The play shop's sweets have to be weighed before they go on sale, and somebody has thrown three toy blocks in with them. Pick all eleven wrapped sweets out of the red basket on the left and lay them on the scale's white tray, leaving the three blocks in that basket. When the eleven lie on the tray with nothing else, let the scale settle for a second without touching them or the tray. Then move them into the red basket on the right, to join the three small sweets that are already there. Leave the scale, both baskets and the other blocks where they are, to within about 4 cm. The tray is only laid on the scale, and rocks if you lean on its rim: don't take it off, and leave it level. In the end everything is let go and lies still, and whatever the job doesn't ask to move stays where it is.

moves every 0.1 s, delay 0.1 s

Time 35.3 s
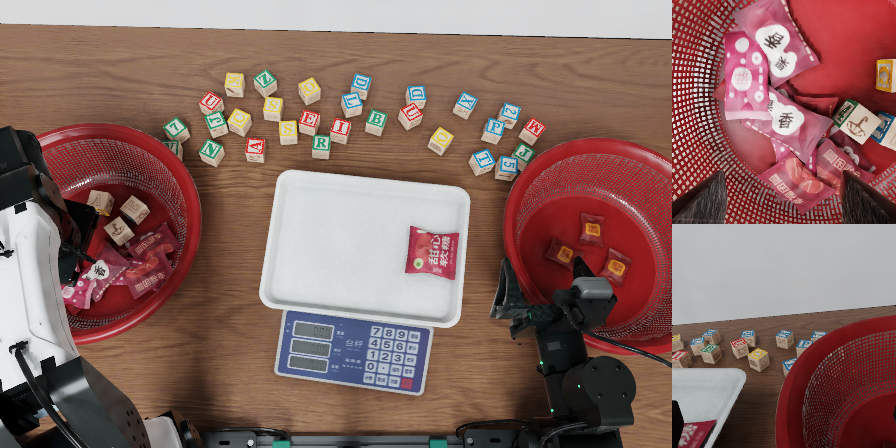C569 R579682307494506600599509506101 L417694310479598508520496598054

L497503509499503499500
L498503509499503499500
L498504508
L498504508
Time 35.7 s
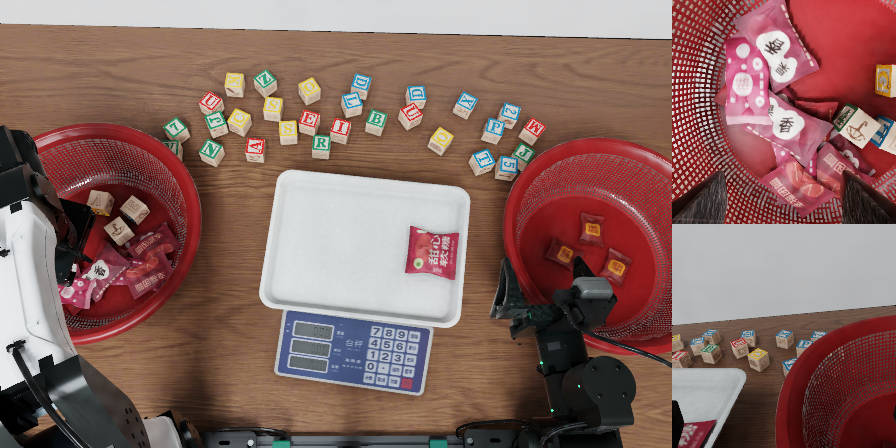C569 R579682307494506600599509506101 L417693311479597508521496598054

L499503506
L500501504
L501500503
L501500502
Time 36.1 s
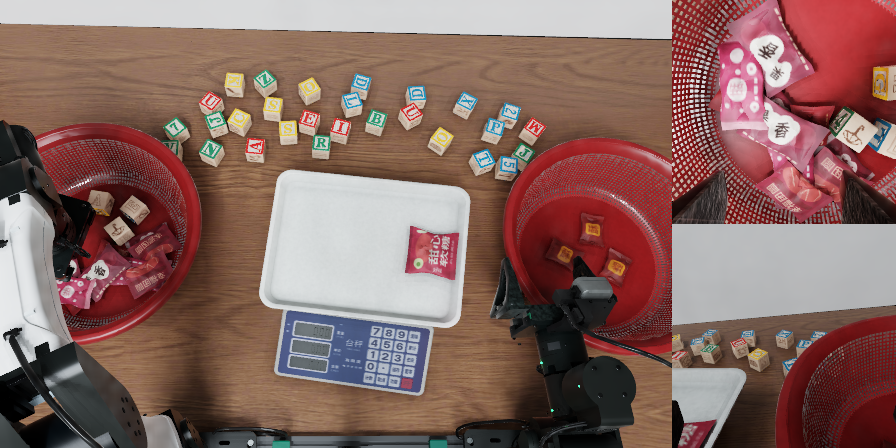C569 R579682307494506600599509506101 L416694312479598508522497597054

hold
hold
hold
hold
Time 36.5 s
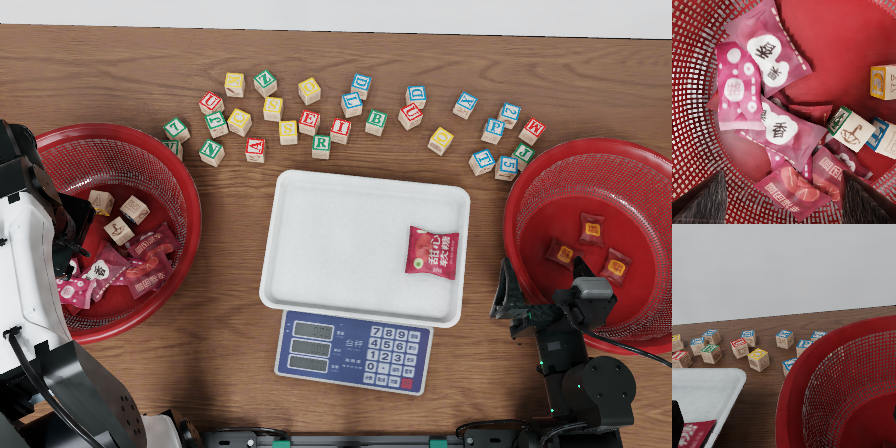C569 R579682307494506600599509506101 L416694312480598508523497597054

L503508499501491498510
L505515498501482496510
L507523496502469493506
L510531492501458490500
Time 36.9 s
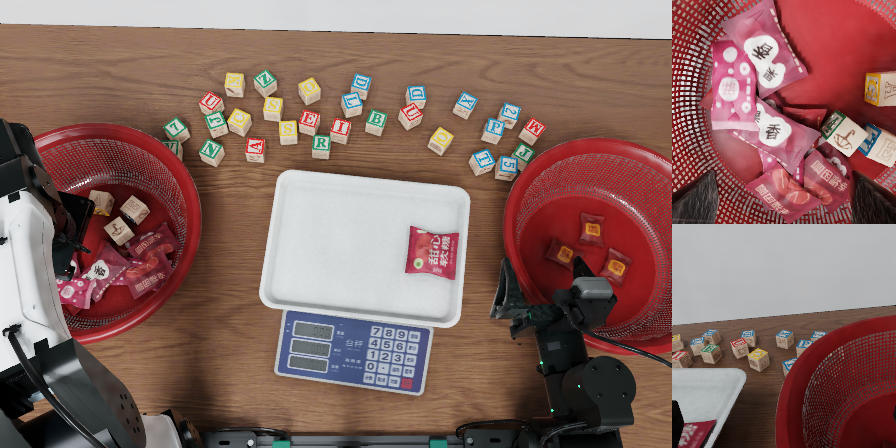C569 R579682307494506600599509506101 L416695314480598509514494599062

L512535490501451488500
L513535490501448488500
L512536490501446488500
L511536490501446487500
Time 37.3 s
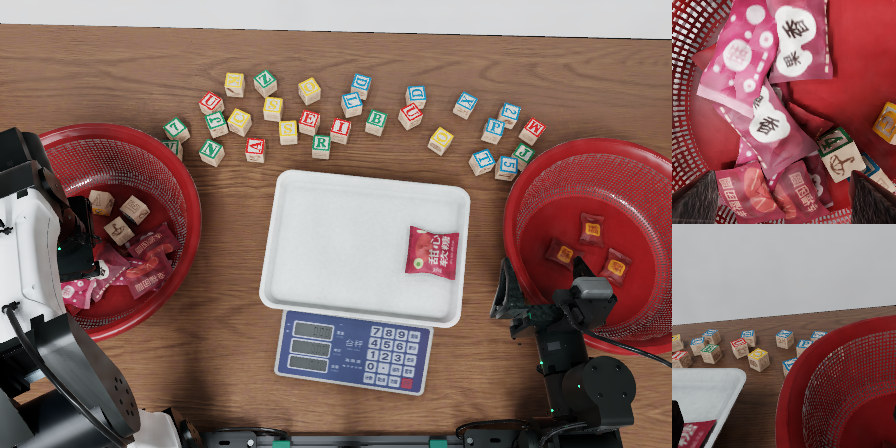C569 R579682307494506600599509506101 L418703314487599505471492595062

L509540489500454489500
L508544489499463491500
L508538488498476493500
L507530487497485495500
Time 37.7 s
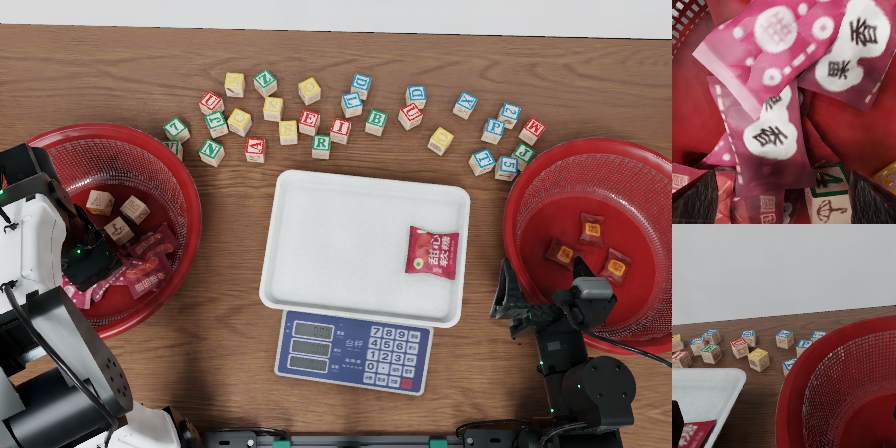C569 R579682307494506600599509506101 L419714314494600504435493575062

L505521488497491496500
L505519489497495497500
L505518488496496497500
L506518486494497497500
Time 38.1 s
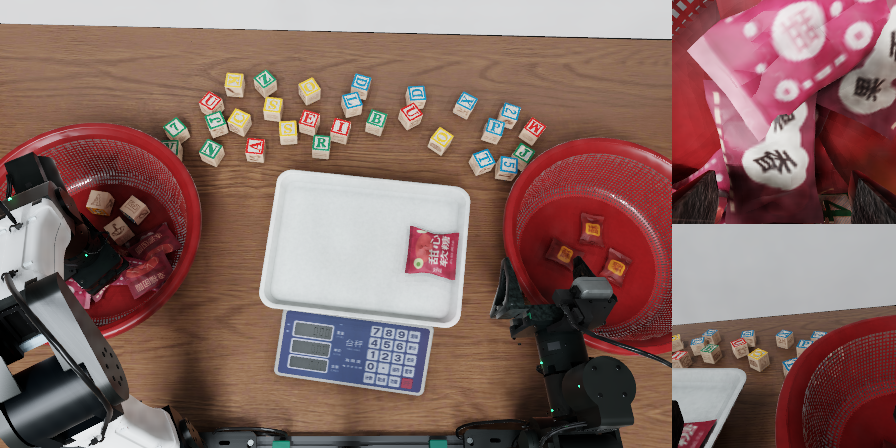C569 R579682307494506600599509506101 L419719314495600504429493570062

L506515486494497497500
L506512487495498497500
L506509488496498497494
L505508489497498498494
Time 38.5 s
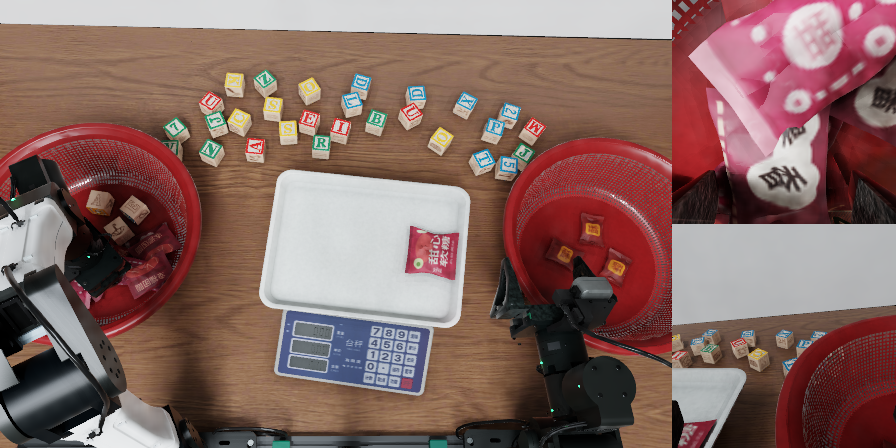C569 R579682307494506600599509506101 L419721314496600502428496570062

L505508488497498498487
L505508488497498498487
L504506491497498498487
L502504495498498499487
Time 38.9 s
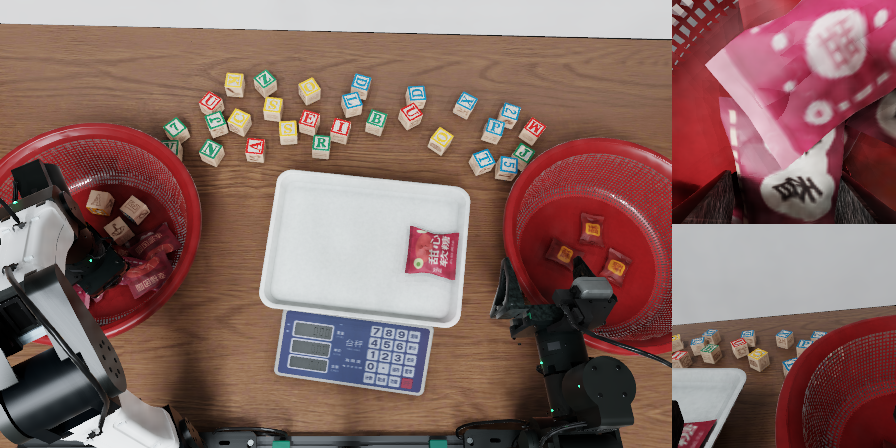C569 R579682307494506600599509506101 L420723312497600500428498569046

L502503496499499499487
L502503496499500499487
L502503496499500499487
L502502497499500499487
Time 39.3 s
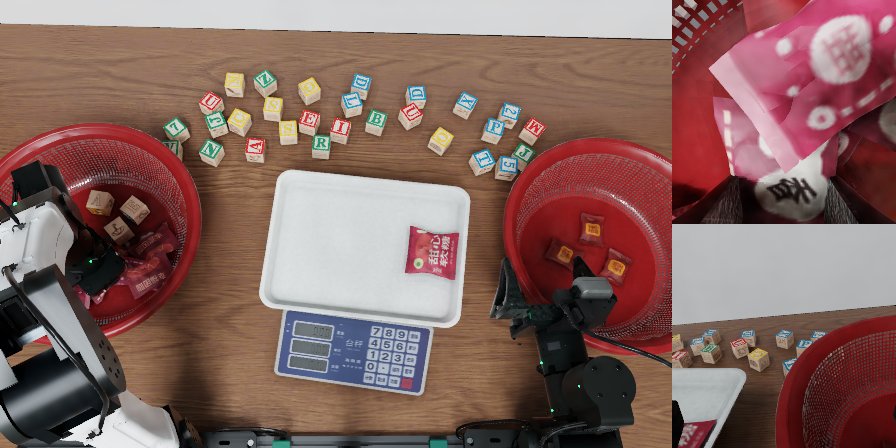C569 R579682307494506600599509506101 L420723312497600501427498568038

L502502497499500500494
L502502498499500500494
L502502498499500500494
L502501498499500500504
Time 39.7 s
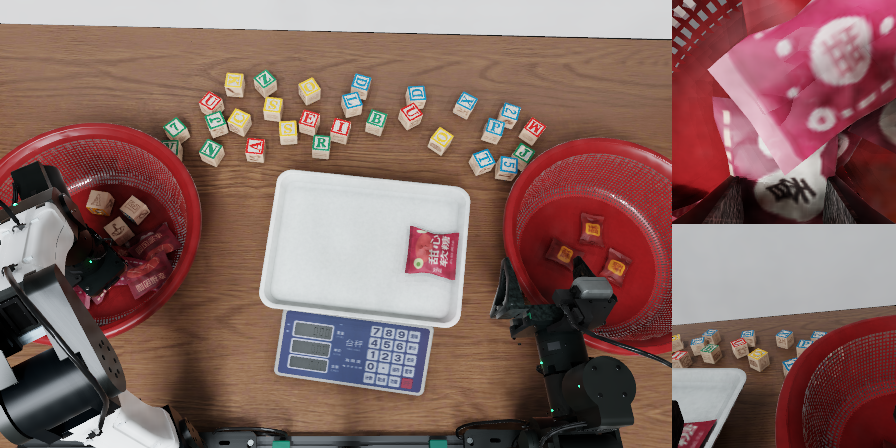C569 R579682307494506600599509506101 L420723312497600501427497568037

L502501498
L502501498
L502501498
L502501498
L502501498
L502501498
L502492506502501501508
L501483514505501503500
L505467524511500506500
L509452534516500509500
L506438533514512507500
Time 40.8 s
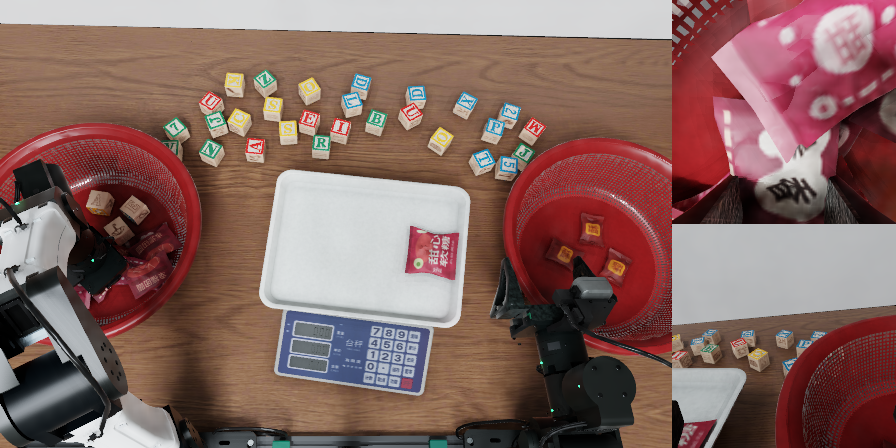C569 R579682307494506600599509506101 L421721313496600503427495568038

L499432526510523504500
L495435522508537503500
L496440520507547503500
L501445518507553502500
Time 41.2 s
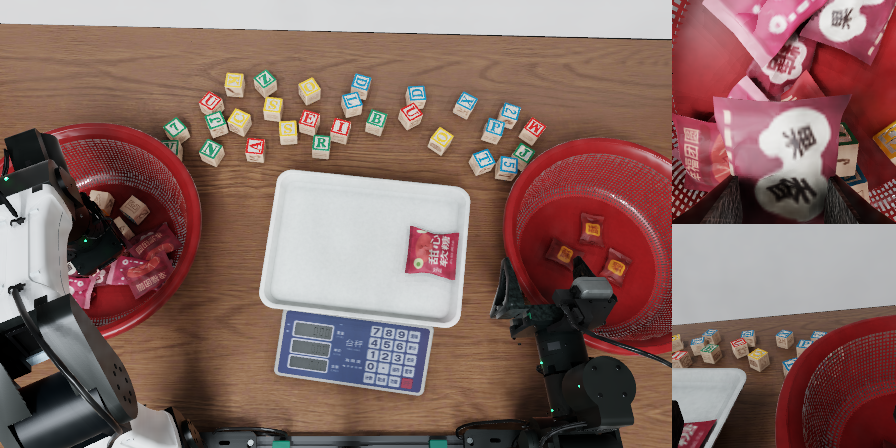C569 R579682307494506600599509506101 L424706317498600506443494582038

L505449519507556502500
L510456518506557502500
L514463518505557503500
L519470517504558503500
